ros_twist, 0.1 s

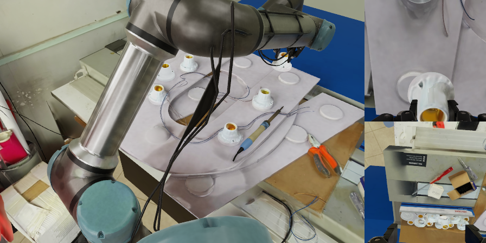R 376 -332 476, 50 -1 -87, -2 100 -3, 88. L 843 304 194, 34 1 -94, -3 100 0, 43. Camera -121 -10 768, 55 46 -70, 64 -77 0

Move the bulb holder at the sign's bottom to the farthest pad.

right_twist: {linear: {x: 0.000, y: 0.000, z: 0.000}, angular: {x: 0.00, y: 0.00, z: 0.00}}
right_gripper: {position: 0.088}
left_twist: {linear: {x: 0.025, y: -0.028, z: -0.026}, angular: {x: 0.00, y: 0.00, z: 0.00}}
left_gripper: {position: 0.025}
